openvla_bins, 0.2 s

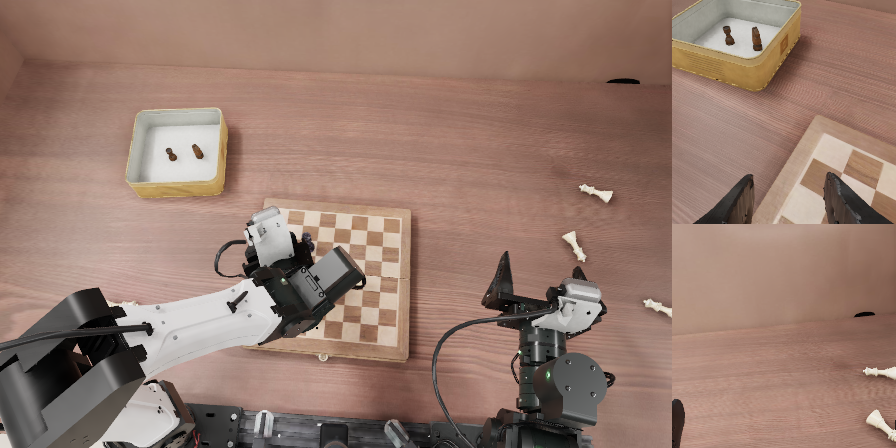R 293 63 656, 19 -87 45, 98 20 -2, 96. L -118 22 759, -39 -54 75, 90 -38 20, 36. Camera 809, 0 -43 -90

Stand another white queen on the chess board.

128 128 128 128 128 128 254 102 131 134 119 123 104 94
